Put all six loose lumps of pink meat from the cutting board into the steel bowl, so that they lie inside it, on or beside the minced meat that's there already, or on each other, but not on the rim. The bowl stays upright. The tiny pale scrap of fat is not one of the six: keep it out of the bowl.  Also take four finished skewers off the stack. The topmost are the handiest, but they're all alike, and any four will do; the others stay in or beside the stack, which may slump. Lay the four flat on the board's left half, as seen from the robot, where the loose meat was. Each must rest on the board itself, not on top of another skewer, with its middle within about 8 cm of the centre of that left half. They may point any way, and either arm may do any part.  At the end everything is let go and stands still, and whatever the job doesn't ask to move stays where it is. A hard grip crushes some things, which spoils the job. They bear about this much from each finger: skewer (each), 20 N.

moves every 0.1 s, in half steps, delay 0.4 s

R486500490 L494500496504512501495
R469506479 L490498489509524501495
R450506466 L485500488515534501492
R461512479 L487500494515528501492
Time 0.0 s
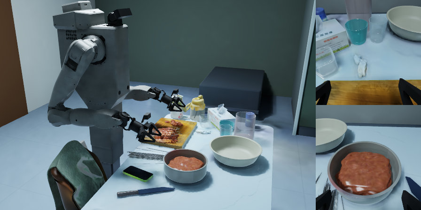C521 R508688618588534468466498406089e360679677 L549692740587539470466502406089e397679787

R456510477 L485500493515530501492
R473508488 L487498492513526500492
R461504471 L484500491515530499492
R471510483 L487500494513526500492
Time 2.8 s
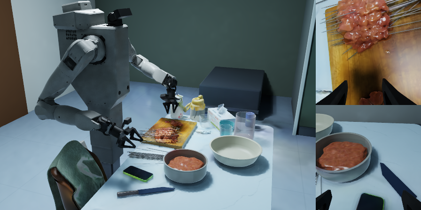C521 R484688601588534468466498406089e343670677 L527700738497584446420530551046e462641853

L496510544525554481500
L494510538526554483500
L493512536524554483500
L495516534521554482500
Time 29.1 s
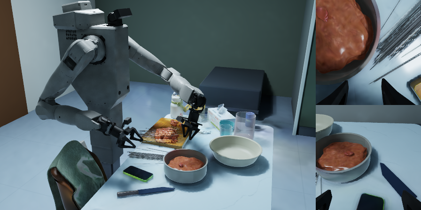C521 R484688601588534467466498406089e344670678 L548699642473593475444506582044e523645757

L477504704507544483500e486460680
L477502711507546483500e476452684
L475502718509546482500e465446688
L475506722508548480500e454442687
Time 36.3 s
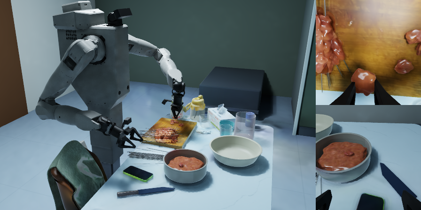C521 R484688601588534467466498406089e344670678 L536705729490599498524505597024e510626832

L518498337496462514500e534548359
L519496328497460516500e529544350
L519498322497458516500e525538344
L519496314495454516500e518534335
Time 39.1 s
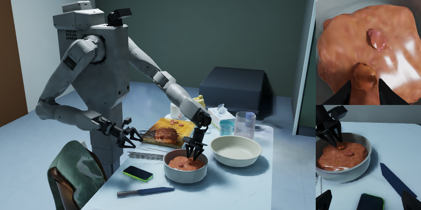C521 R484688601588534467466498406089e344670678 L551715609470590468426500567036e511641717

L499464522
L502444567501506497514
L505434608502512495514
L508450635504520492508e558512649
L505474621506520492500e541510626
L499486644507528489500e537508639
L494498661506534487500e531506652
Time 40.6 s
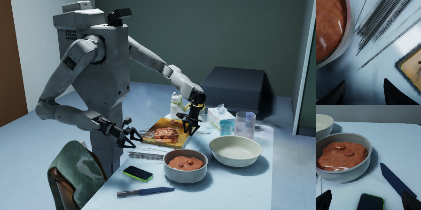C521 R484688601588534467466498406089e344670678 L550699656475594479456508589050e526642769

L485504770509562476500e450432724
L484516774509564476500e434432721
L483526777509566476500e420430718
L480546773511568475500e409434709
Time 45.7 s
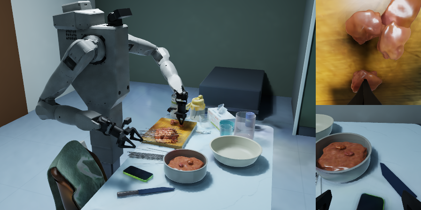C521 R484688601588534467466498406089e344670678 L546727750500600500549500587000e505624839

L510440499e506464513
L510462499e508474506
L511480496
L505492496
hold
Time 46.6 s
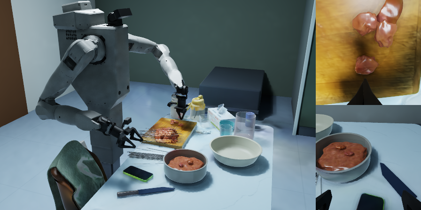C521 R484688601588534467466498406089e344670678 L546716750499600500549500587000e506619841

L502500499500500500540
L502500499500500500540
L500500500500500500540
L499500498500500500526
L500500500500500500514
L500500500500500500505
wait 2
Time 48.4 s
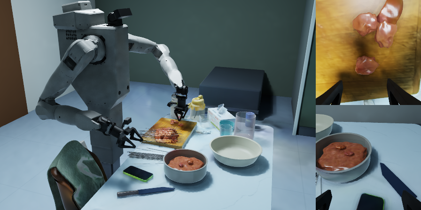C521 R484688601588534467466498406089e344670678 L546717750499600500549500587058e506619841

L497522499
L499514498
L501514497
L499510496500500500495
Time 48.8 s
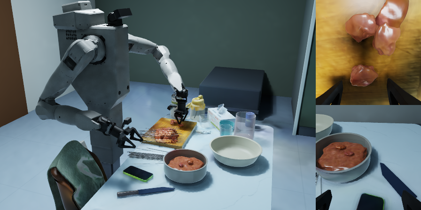C521 R484688601588534467466498406089e344670678 L546724751500600501549500587058e506621840

L499504496500500500495
L499502498500500500492
L499502498498500501492
L499502498498500501492
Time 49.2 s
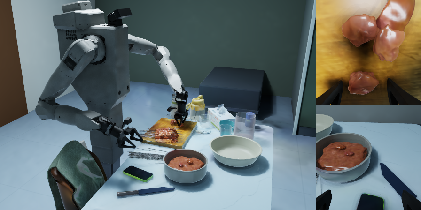C521 R484688601588534467466498406089e344670678 L546726751500600501549500587057e506622839

L500502500500500500492
L501502502500500500492
L500500500500500500492
L500500500500500500492
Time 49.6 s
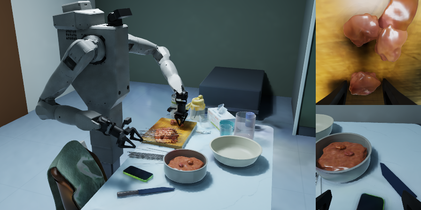C521 R484688601588534467466498406089e344670678 L546727751499600500549500587045e506623839

L500500500500500500492
L500500500500500500492
L500500500500500500492
L500500500500500500492
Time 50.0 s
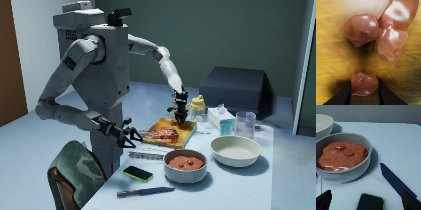C521 R484688601588534467466498406089e344670678 L546727751499600500549500587032e506623839

L500500500500500500492
L500500500500500500492
L500500500500500500494
L498500501500500500495
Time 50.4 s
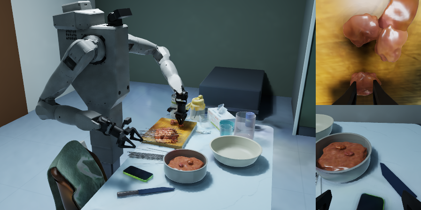C521 R484688601588534467466498406089e344670678 L546727751499600500549500587019e506623839

L500500500500500500495
hold
hold
hold
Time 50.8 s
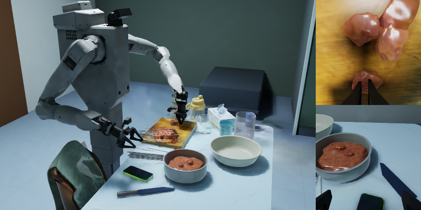C521 R484688601588534467466498406089e344670678 L546727750499600500549500587007e506623839

hold
L500476500
L498452501
L499442498
L511442502
L511464501
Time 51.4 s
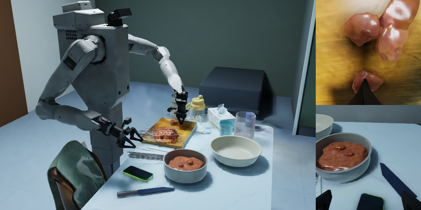C521 R484688601588534467466498406089e344670678 L546726750499600500549500587000e506622839

L504484501
L502494499
hold
hold
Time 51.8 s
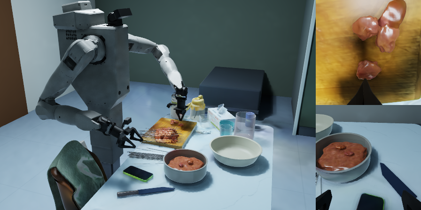C521 R484688601588534467466498406089e344670678 L545718750499600500549500587000e506619841

hold
L501504502500500500540
L501510504500500500540
L501514504500500500540
L499518503500500500525
L501518504500500500513
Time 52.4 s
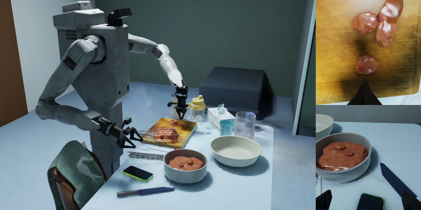C521 R484688601588534467466498406089e344670678 L546716750500600500549500587006e506619841

L501518502
L502512499
L501512496
L501514496
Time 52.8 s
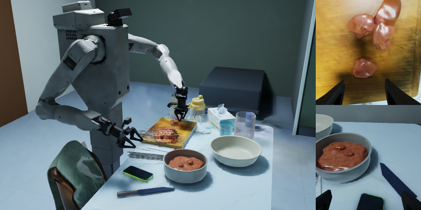C521 R484688601588534467466498406089e344670678 L546719751500600500549500587055e505619841

L501516496
L499518496
L499518498
L499518498
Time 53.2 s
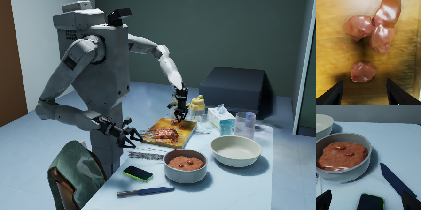C521 R484688601588534467466498406089e344670678 L546721752500600501549500587057e505620841

L499518498
L499518496
L501518496
L501518496
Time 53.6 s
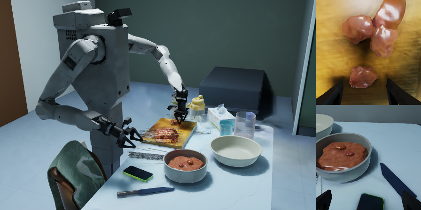C521 R484688601588534467466498406089e344670678 L546724752500600501549500587057e505621840

L501518496
L501518496
L501518497
L500500500
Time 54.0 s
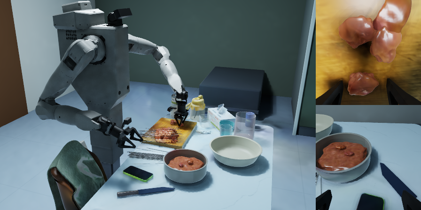C521 R484688601588534467466498406089e344670678 L546727752500600501549500587057e506622839

L500500500500500500500
hold
hold
L500502500
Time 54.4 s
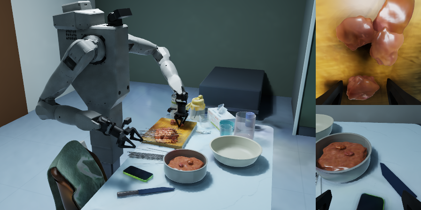C521 R484688601588534467466498406089e344670678 L546728752499600501550500587057e506623839

L500500500
L500500500500500500495
L500500500500500500495
L500500500500500500492
L500498500500500500492
L500500500500500500492
L500500500500500500492
L500500500500500500492
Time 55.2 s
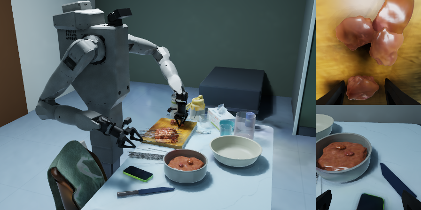C521 R484688601588534467466498406089e344670678 L546728752499600501550499587051e506623839

L502500499500500500492
L502500499500500500492
L500500500500500500492
L500500500500500500492
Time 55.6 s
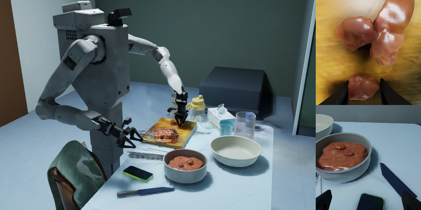C521 R484688601588534467466498406089e344670678 L546728752499600501550500587038e506623839

L500500500500500500492
L500500500500500500492
L500500500500500500492
L500500500500500500495
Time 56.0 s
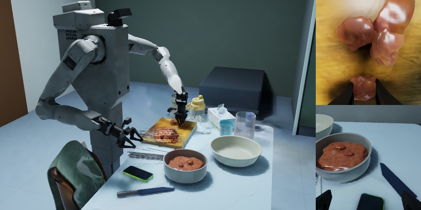C521 R484688601588534467466498406089e344670678 L546728752499600501549500587025e506623839

L500500500500500500495
L500456500500500500506
L500414500
L503430497
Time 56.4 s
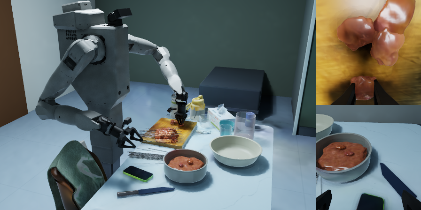C521 R484688601588534467466498406089e344670678 L546728752499600501549500587022e506623839

L518466502
L506496506
L491504505
hold
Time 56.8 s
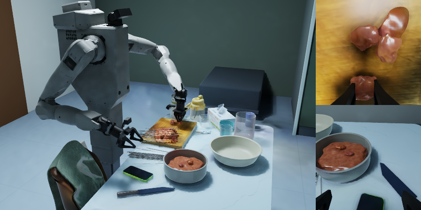C521 R484688601588534467466498406089e344670678 L544720751497600501550501587022e505621840

hold
hold
hold
L500488483500494500500
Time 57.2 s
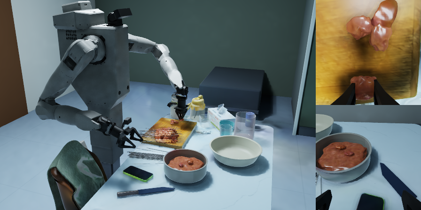C521 R484688601588534467466498406089e344670678 L546718752499600501549500587022e505619842

L500476468499490503500
L499452429498480505500
L502428396496470506500
L502426364494466506500
L499436355494466508500
L497460357496468508500
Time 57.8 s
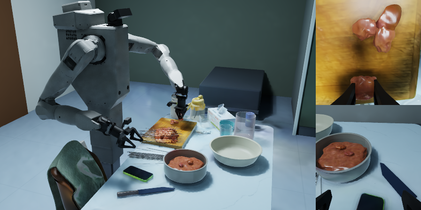C521 R484688601588534467466498406089e344670678 L545716750496600503543499590022e507619840

L500482407497482503500
L499488405498482505500
L498496391501470508500
L501500356501464508500e532554379
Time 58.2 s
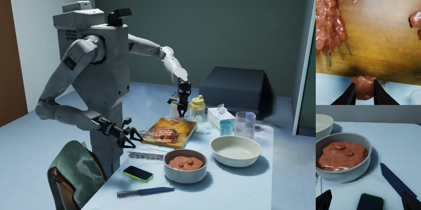C521 R484688601588534467466498406089e344670678 L545702726491600498518503598022e516622827

L489496326494466508500e530558361
L483500322495464510500e524554354
L485508326498462513500e518548348
L487506320498460513500e511542340
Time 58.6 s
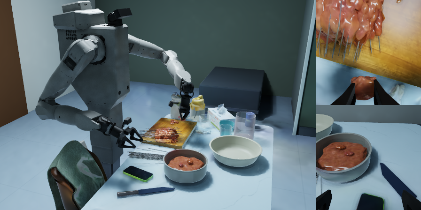C521 R484688601588534467466498406089e344670678 L546701708488599497500503600022e523627812

L487500308498456511500e505538331
L486498300498454511500e498532321
L486498291496454514500e489528314
L485500285496452514500e477524305
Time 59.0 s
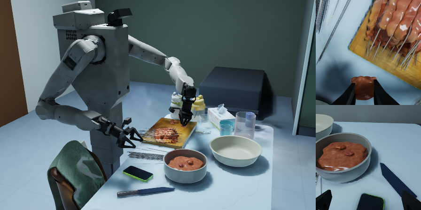C521 R484688601588534467466498406089e344670678 L545701682484598492480505598022e527635791

L485500279496450514500e466518296
L485502271496448514500e455512287
L482516274496450514500e441508284
L480530276498452513500e425502276
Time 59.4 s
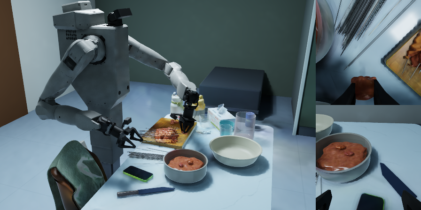C521 R484688601588534467466498406089e344670678 L545701658481597488459503591022e527640769

L479556304499464511500e419502293
L478580330499472509500e412500306
L478580368500480506500e420500341
L477574402499486504500e432498375
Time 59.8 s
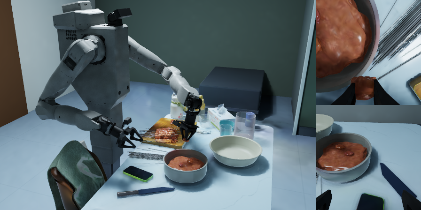C521 R484688601588534467466498406089e344670678 L545702634479596482442502582022e524642747

L480552435499492503514e452498415
L484526465501498502514e472498455
L491504486500500500509
hold
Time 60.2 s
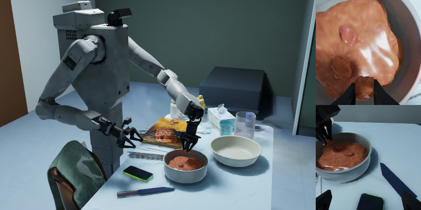C521 R484688601588534467466498406089e344670678 L545710615479595479432501574022e516642727

L510500505
L508502504
L505502502
hold
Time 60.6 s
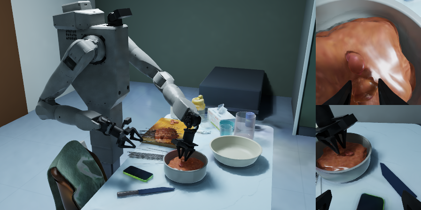C521 R484688601588534467466498406089e344670678 L540715608477595478432500573035e510642717

hold
hold
hold
hold
hold
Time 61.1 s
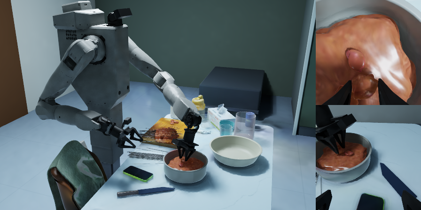C521 R484688601588534467466498406089e344670678 L541715609477595479431500573035e511642718

L499482511
L499466522
L500442561500500500515
L501426595502500499515
L501442620506498498508e556506637
L503466607e540506615
L499482614505498496500e530508619
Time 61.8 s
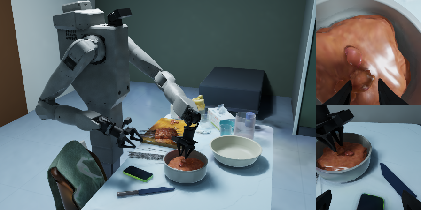C521 R484688601588534467466498406089e344670678 L541711611478595478431501572038e513643723

L498492587
L492502606506498498500
L488506631507498496500
L479502655507500496500e504504649
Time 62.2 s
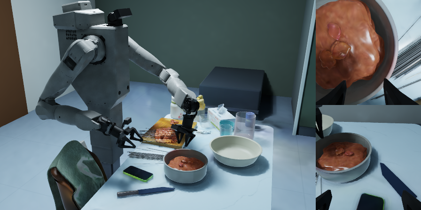C521 R484688601588534467466498406089e344670678 L541701627480596479430501571049e521643742

L489506677509496495500e498498666
L489506690511494494500e490492675
L488506699511494494500e482484682
L480502706511496494500e473476687
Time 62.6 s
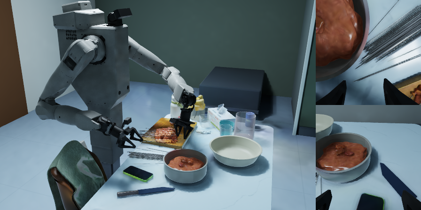C521 R484688601588534467466498406089e344670678 L539699645483597481430502571049e524644762

L480502714511496494500e462468693
L479502727511496494500e451458701
L477502736512494492500e438450707
L478502744512494492500e426440709
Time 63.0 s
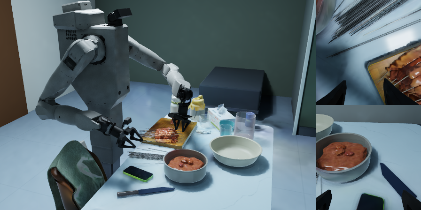C521 R484688601588534467466498406089e344670678 L539700670487598485428501569049e523643785

L477502753512494492500e412428712
L476514758514494491500e401422710
L474526763513494489500e392414702
L473546759514494491500e385414689
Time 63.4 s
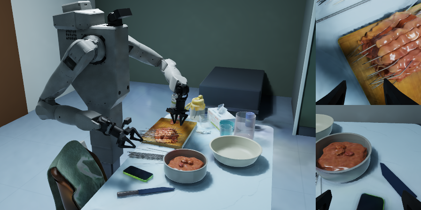C521 R484688601588534467466498406089e344670678 L537700695490599489427500568049e519639806

L469564756516494490500e382414674
L470580739516494490500e389422650
L470590720514494491500e397430626
L472580677513496494500e420444593
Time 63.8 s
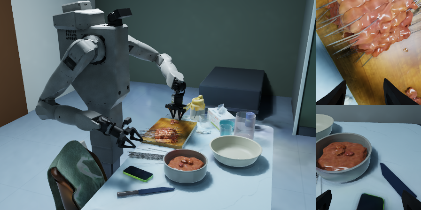C521 R484688601588534467466498406089e344670678 L536702719494599492425501566049e510633827

L475562631510498499500e443460562
L479534568507498502500
L491510511
L501496485
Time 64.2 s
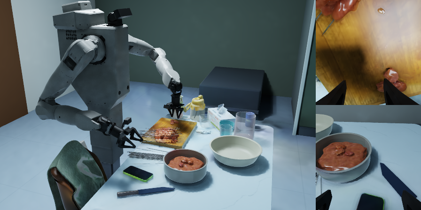C521 R484688601588534467466498406089e344670678 L535712746500600496423503564049e498625844

L499498490
L498500494
L499500496
hold
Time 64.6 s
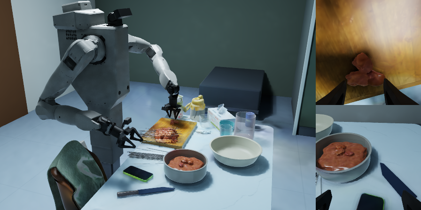C521 R484688601588534467466498406089e344670678 L531718760500600501422499563049e492621851

hold
hold
L494516496500492500500
L490530491500484500500
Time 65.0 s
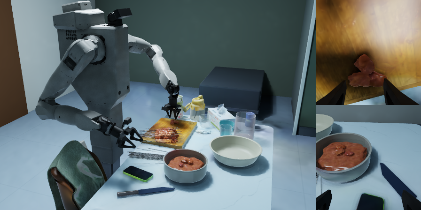C521 R484688601588534467466498406089e344670678 L531718759500600500422500563049e492621851

L490540491499486503500
L489548498501492504500
L495536504
L494524502
L499516503
L501514504
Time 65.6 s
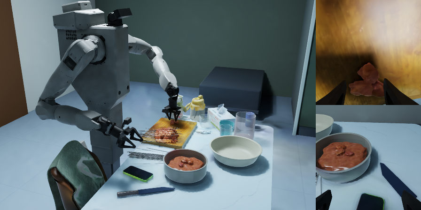C521 R484688601588534467466498406089e344670678 L531723757501600499418501557049e492624849

L501510504500500500495
L499506503500500500495
L497504503500500500492
L499504504500500500492
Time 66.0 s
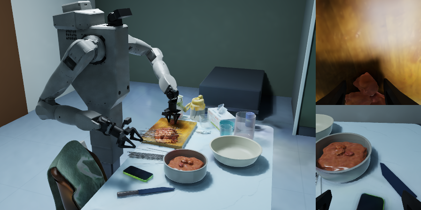C521 R484688601588534467466498406089e344670678 L531727757500600500417500556049e492626848

L499504504500500500492
L499502504501500502492
L499502504501500502492
L499502503500500500492
